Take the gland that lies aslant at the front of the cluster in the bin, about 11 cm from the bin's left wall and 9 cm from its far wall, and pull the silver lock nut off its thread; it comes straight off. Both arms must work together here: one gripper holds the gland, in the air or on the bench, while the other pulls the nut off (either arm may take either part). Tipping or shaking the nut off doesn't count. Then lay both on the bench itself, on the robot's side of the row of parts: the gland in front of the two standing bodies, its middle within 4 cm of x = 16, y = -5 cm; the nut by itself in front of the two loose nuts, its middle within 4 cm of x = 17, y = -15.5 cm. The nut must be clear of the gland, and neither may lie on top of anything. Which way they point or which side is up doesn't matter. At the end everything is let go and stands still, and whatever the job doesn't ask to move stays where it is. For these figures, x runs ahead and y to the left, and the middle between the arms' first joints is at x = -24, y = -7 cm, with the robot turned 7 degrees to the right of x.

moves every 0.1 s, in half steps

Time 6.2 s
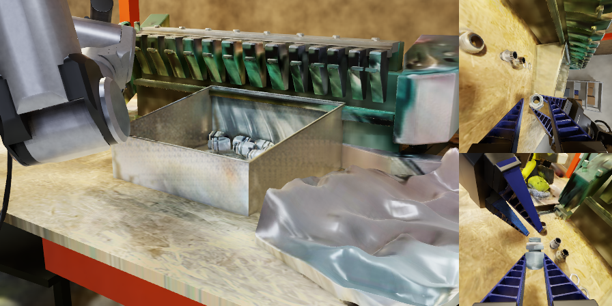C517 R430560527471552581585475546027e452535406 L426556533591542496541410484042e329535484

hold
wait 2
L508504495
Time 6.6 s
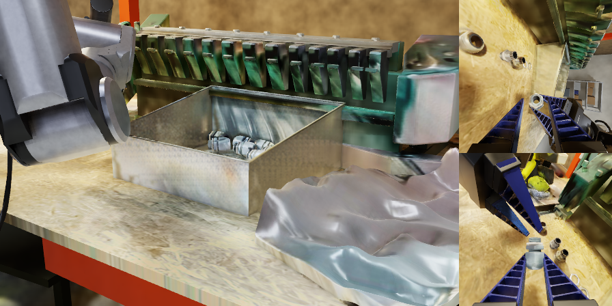C517 R430560527472552581585475546027e452535406 L426556533591542496541410484042e329535483

L516508486
L514508484498502499494e484496503
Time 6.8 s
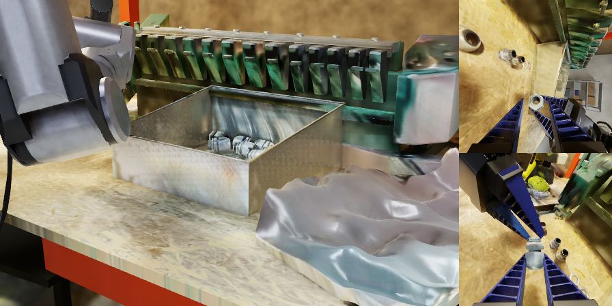C517 R430560527472552581585475546027e452535407 L428556531591542496541410484041e329535483

L511506487498500499494e473492509
L502508494500500500488
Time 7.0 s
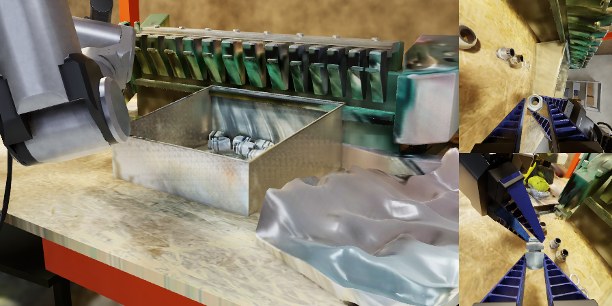C517 R430560527472552581585475546027e452535407 L428557531591542496541410484037e327535484

L500504494500502500488
L498502499500500500488
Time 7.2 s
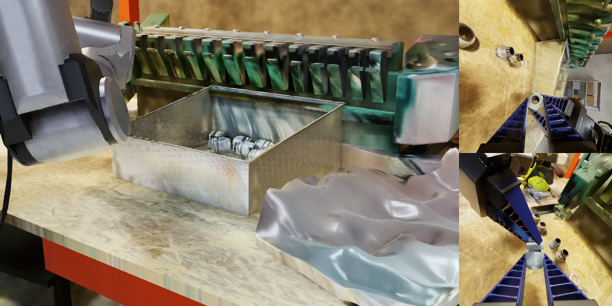C517 R430560527472552581585475546027e452535407 L429557530591541495540410484027e327535484

L500502500500500500488
L500502500500500500488
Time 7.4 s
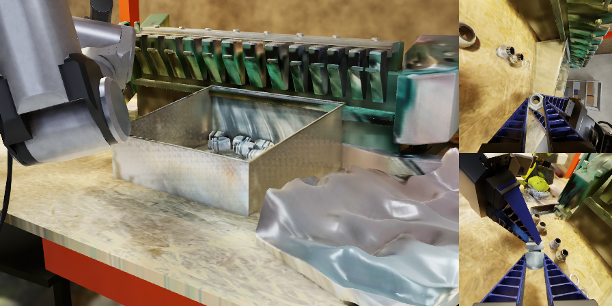C517 R430560527472552581585475546027e452535407 L428557530591542495540410484026e326535484

L500500500500500500494
L500500500500500500494
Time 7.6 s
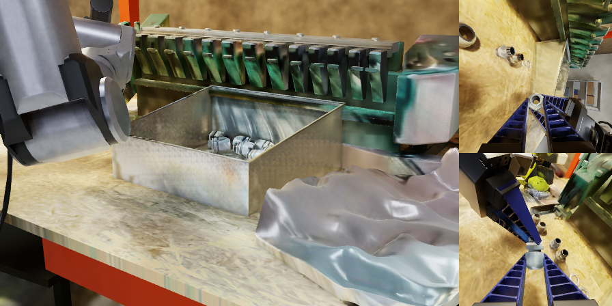C517 R430560527472552581585475546027e452535407 L428557530591542495540410484026e326535484

L496498505500500500494
L494496511500500500504
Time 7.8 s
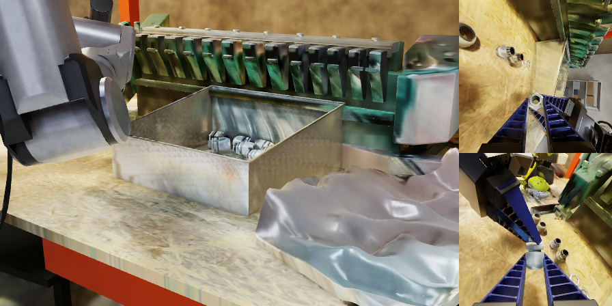C517 R430560527472552581585475546027e452535407 L428557530591541495540410484026e326534485

L486490521
L482486527e480488527
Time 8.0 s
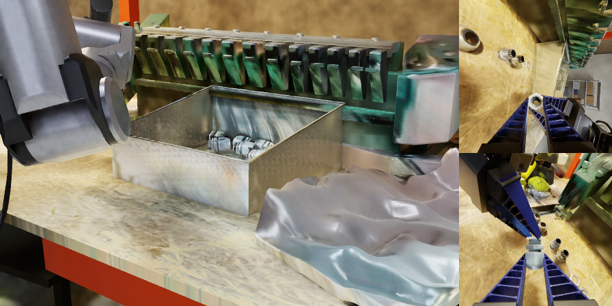C517 R429560527471552581585475546027e452535407 L426556532591541495540410484026e325534486

L483488528e479488529
L485492524
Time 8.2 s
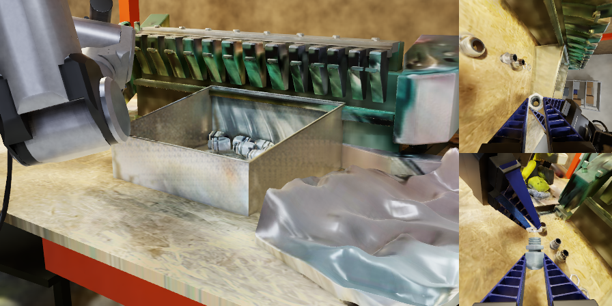C517 R429560527471552581585475546027e452535407 L425555535591541495540410484026e323532489

L491494514
L497498508
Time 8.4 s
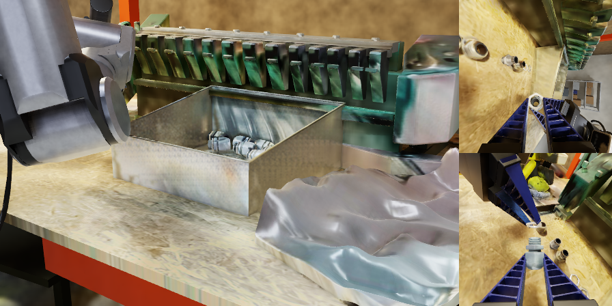C517 R429560527472552581585475546027e452535407 L424554536591542495540410484026e323532490

hold
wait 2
R502510501494502500490 L499502497502500501500
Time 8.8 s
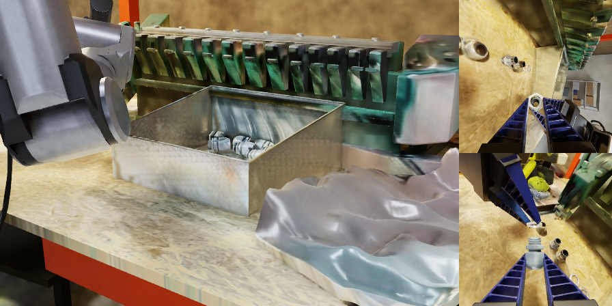C517 R430561527472553580585475546027e452535407 L424554536591542495540410484026e323532490

R505520504485506501490 L496504494504502501500
R507530509475510504490 L490510488508504503500
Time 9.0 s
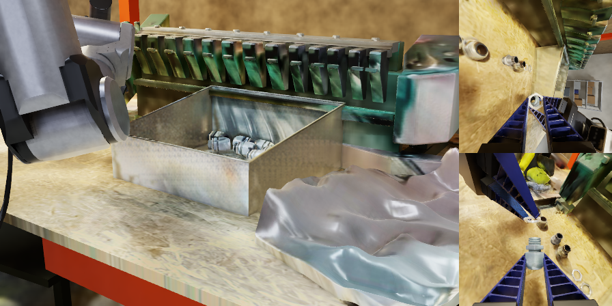C517 R431564527474559577587480545027e452535411 L424555536591542495541410482026e322532489

R509538512466512505490e526490569 L485514484509506503500
R510542514464512506490e538482578 L480520478514508503500
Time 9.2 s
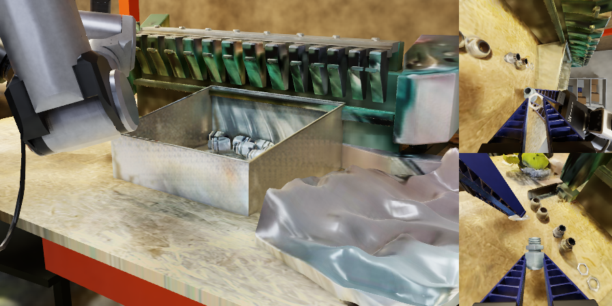C517 R431567527476565572589487543027e453534416 L422556534590543495541411478026e321532488

R510542514465510502490 L477524475518508504500
R507544511467510503490 L479524475517508506500
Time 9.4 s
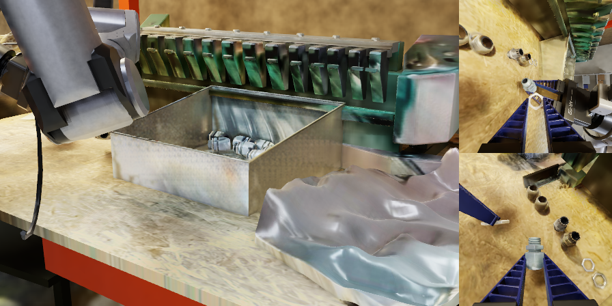C517 R433572528478575563591493541027e455532424 L420558532589545495542414471026e319532486

R506544513469510504490e522474568 L482518479516510504500
R504534508482506502490e533476538 L488512485518510504500
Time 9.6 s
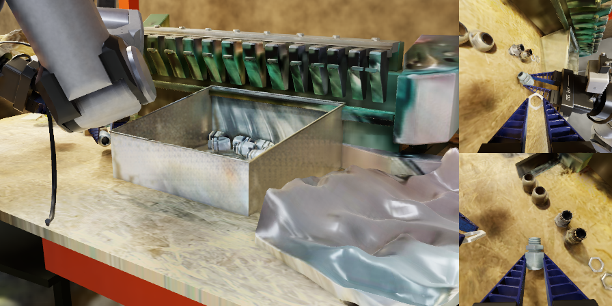C517 R434578530479581554593500537027e457530431 L418561530588547495542417462026e317531484

R505522504 L491508490517508506500
R498512499500500500519 L496502494518510504500
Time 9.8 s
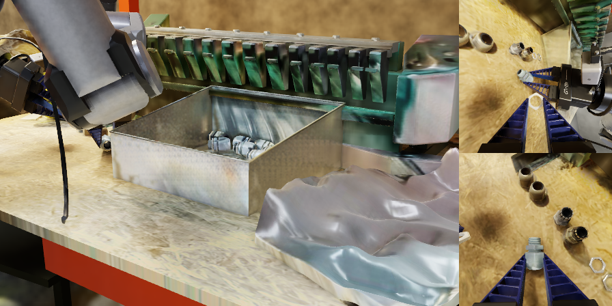C517 R434580530480582553593500536028e459529432 L417561529587549495542421456026e317531484

R496502499499500502519 L497504497518510504500
R496500499499500502514e527488501 L499502497518510504500
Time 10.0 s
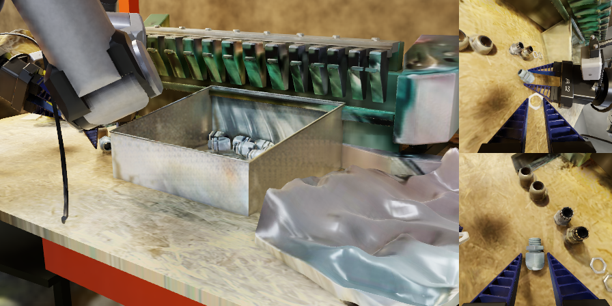C517 R434580530479582553593501536044e460528432 L417562529586551495542424449026e316530485

Re533484503 L501500498519510505500
L500500500519510505500
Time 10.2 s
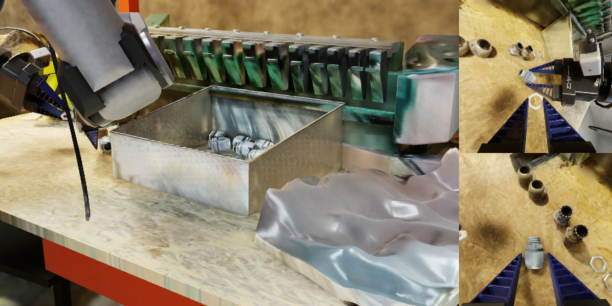C517 R434580530479582553593500536044e463527433 L417562528585553495541429443026e315530485

R496500501 L501498498518510504500
R499480496 L503498499518510504500
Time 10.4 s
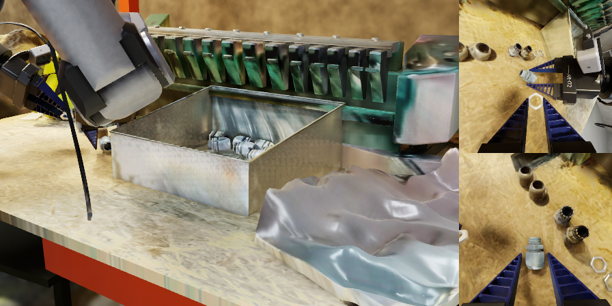C517 R434580529479582553593501536044e464526433 L417562528584555496540434437026e315530486

R502460488e529486498 L503498499518510504500
R507426479e540480495 L516500497519510505500
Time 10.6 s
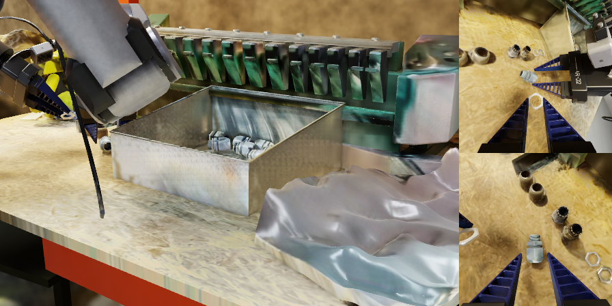C517 R435575527479583552594501535044e467525432 L417562529582557497539439431026e315530487

R513406471 L529502496520510503500
R529402462506502500500 L550502491526516505500
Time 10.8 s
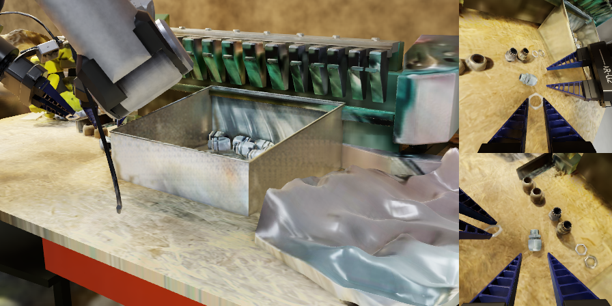C517 R437565524479582553594501535044e471523431 L420563528581559498537446424026e317530488

R546408451506506500500 L565506490535520509500
R560422439504508499500 L575502487538522507500
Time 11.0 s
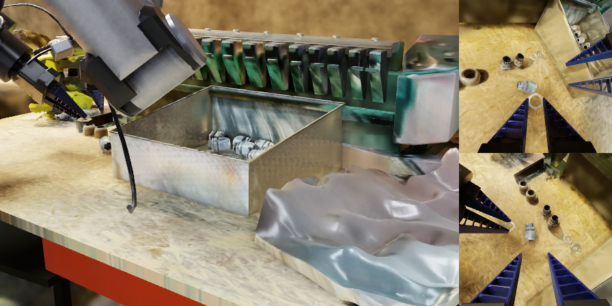C517 R443556518481582554595500533044e475521427 L427564528579562501533459415026e322531491

R567426439506510500500 L574502484538522507500
R580440438506512500500 L571502485536522507500
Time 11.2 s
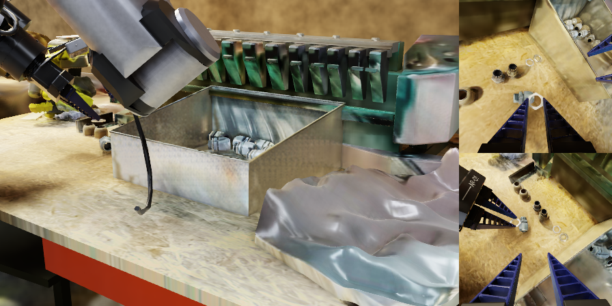C517 R451549511483581557596500529044e480519421 L435564527577564504527472408026e327532494

R586450440506514500500 L569506487533522508500
R596466441506516502500e539468410 L568516488533520508500
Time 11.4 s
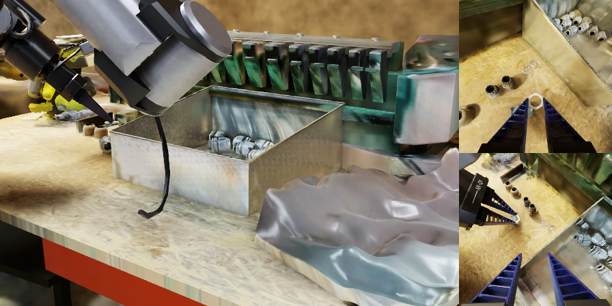C517 R458545506485580559597500525044e483518415 L440565526576565506523482404026e331533496

R601474445506514502500e533464403 L569522485531518507500
R603482450504514499500 L559540483519512505500
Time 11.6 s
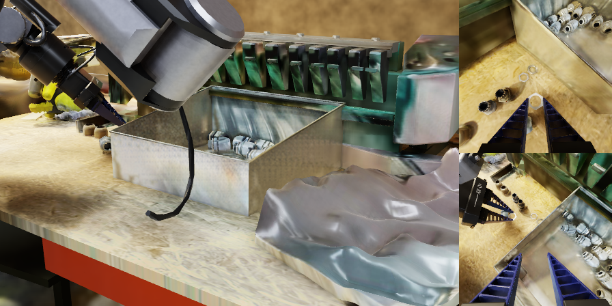C517 R471542499488578561598500519044e487513403 L448568525574566509516496401026e338533497

R597486454506516500500 L550556486511508504500
R572494466504512501500 L529562489505504504500
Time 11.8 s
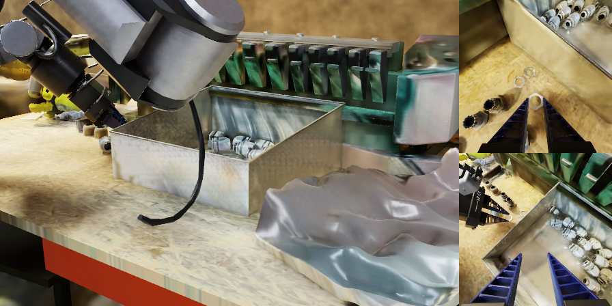C517 R479541496491577563599499515044e487512397 L452573524574567510514500401026e341534496

R547498477502508501500 L520554490
R520498490 L508538496e498496510
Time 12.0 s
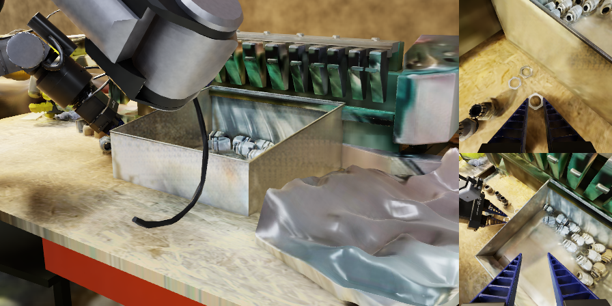C517 R484540493493577564599500512044e487511393 L454578524574567510513500401026e343534495

R506500496 L503522497e493494519
L502508501500500500519
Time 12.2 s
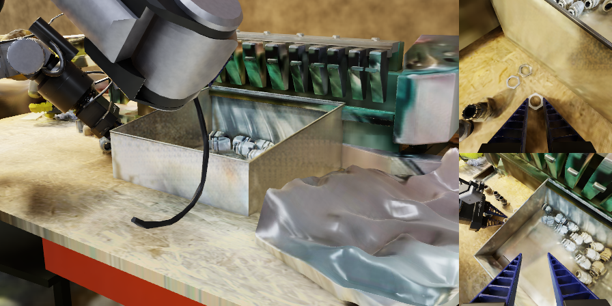C517 R485540493493577564599500511044e487511393 L455581523573567510513500401029e342534497

L501504498500500500519
L500500500500500500512
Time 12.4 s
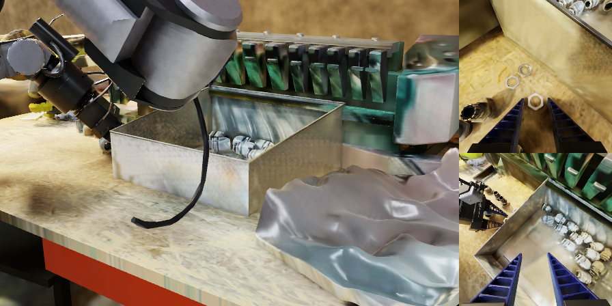C517 R485540493493577564599500511044e487511392 L455581523573567510513500401043e342534498

hold
hold
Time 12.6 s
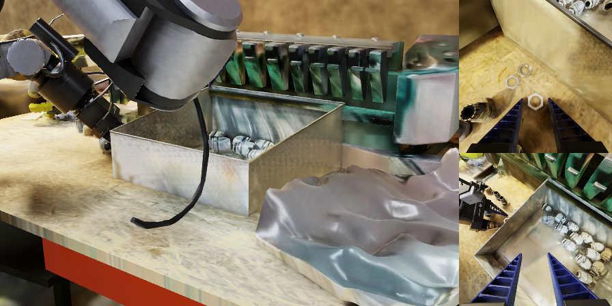C517 R485540493493577564599500511044e487511392 L455581523573567510513500401044e342534498

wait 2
L494490500
L488478498
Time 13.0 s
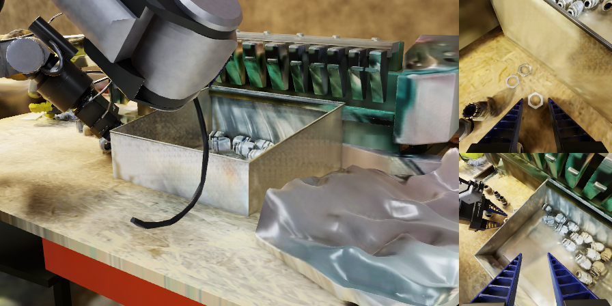C517 R485540493493576564599500511044e487511392 L454580523573567510513500401044e341533498

L476454496
L465438496
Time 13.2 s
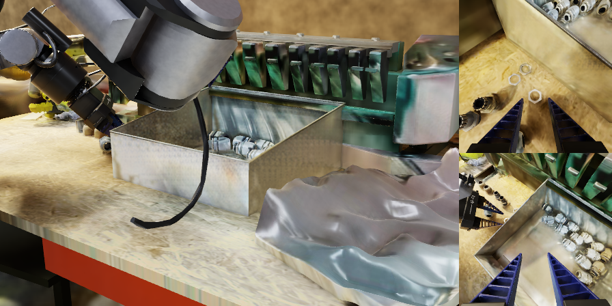C517 R485540493493576564599500511044e487511392 L451575522573568509513500401044e339533499

L459424496
L453420494
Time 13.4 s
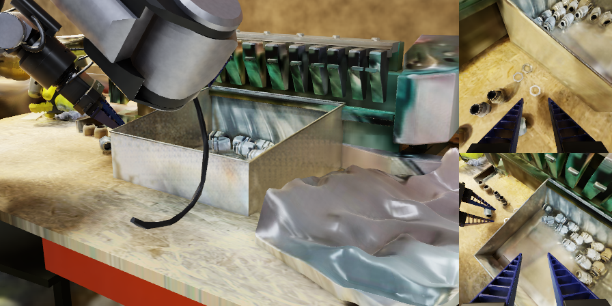C517 R485540493493576564599500511044e487511392 L446567522573568509513500401044e335532500

L465436496
L477456498
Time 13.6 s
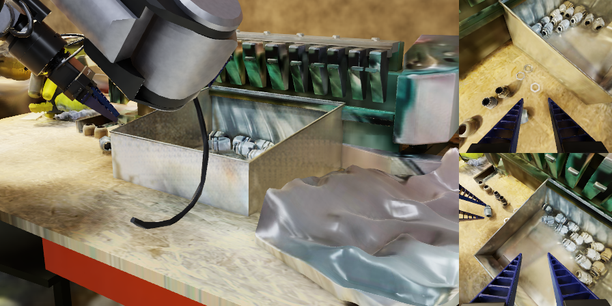C517 R485540493493576564599500511044e487511392 L444562522573567510513500401044e333531501

L487480500
L496494501
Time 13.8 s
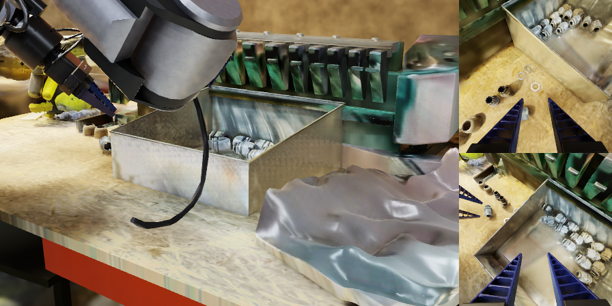C517 R485540493493576564599500511044e487511392 L442559521573567510513500401044e332531501

hold
hold
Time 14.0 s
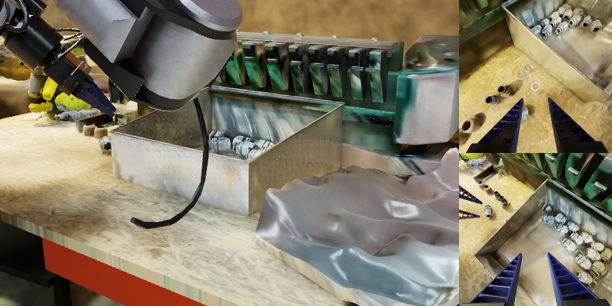C517 R485540493493576564599500511044e487511392 L442559521573567510513500401044e332531501

hold
hold
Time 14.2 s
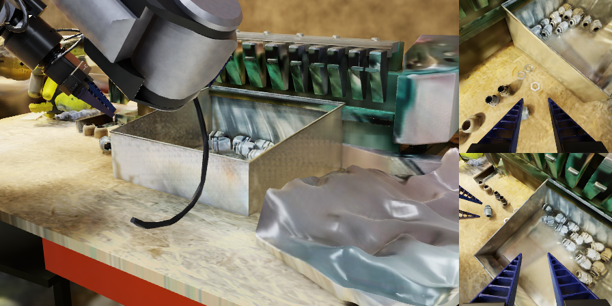C517 R485540493493576564599500511044e487511392 L442559521573567510513500401044e332531501

hold
hold
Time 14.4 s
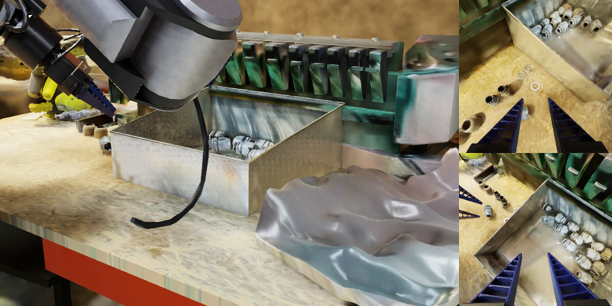C517 R485540493493576564599500511044e487511392 L442559521573567510513500401044e332531501

hold
hold
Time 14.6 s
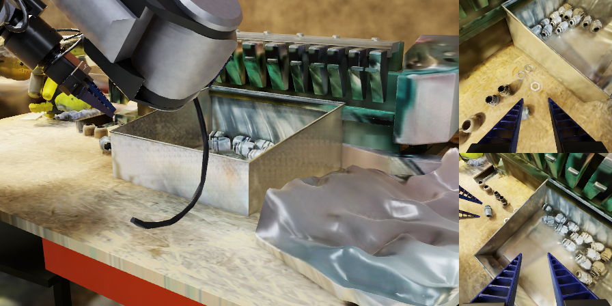C517 R485540493493576564599500511044e487511392 L442559521573567510513500401044e332531501

hold
hold
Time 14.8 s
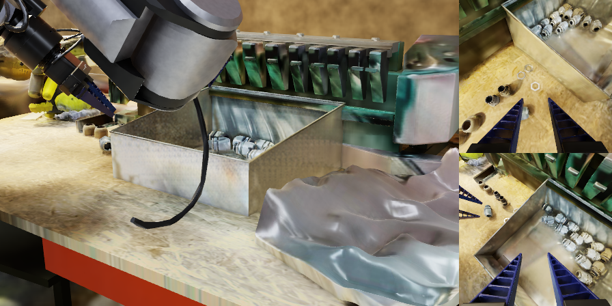C517 R485540493493576564599500511044e487511392 L442559521573567510513500401044e332531501

hold
hold
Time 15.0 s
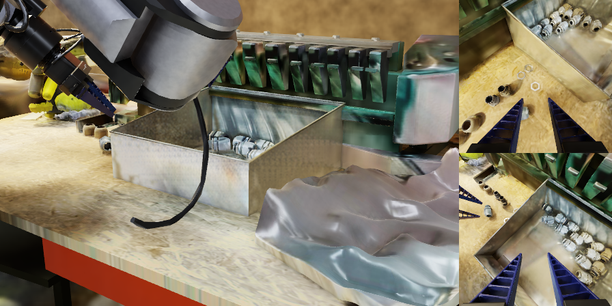C517 R485540493493576564599500511044e487511392 L442559521573567510513500401044e332531501

done
